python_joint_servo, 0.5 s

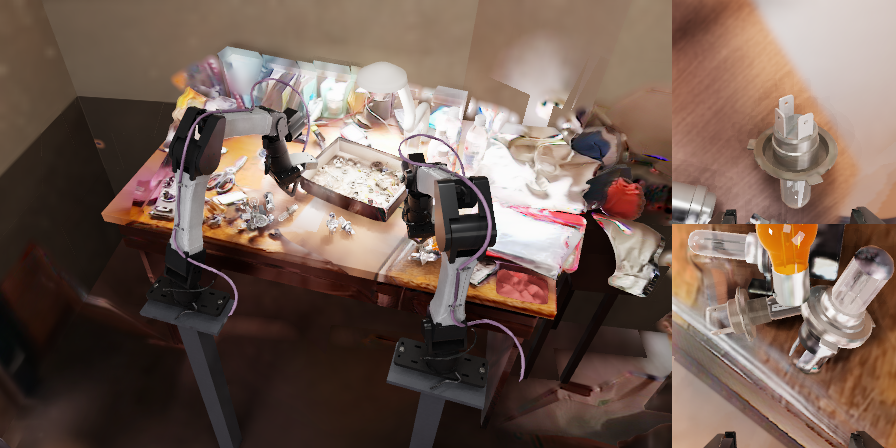R joints 25 92 63 -48 7 93, 305 -196 97, 26 -2 -97, -90 -36 -23, 31. L joints -16 111 87 -57 5 26, 381 190 94, 12 -12 -99, -67 -74 1, 32. Camera -674 -285 1038, 69 22 -68, 30 -95 0
right.servo_j([0.430, 1.598, 1.094, -0.840, 0.129, 1.620])
right.gripper.move(0.031)
left.servo_j([-0.275, 1.944, 1.523, -1.003, 0.079, 0.453])
left.gripper.move(0.032)

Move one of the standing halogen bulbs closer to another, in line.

right.servo_j([0.527, 1.630, 1.108, -0.736, 0.129, 1.235])
right.gripper.move(0.032)
